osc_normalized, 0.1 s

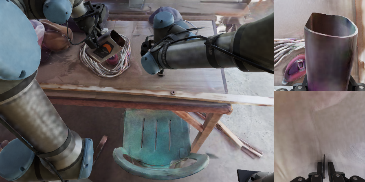R 513 -13 11, 0 0 -100, 100 -10 0, 13. L 521 262 174, 0 -28 -96, -100 -1 0, 57. Camera -111 -5 764, 56 11 -82, 11 -99 -6

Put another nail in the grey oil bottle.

[0.000, 0.000, 0.000, 0.000, 0.000, 0.000, 1.00, 0.000, 0.000, 0.000, 0.000, 0.000, 0.000, 0.63]
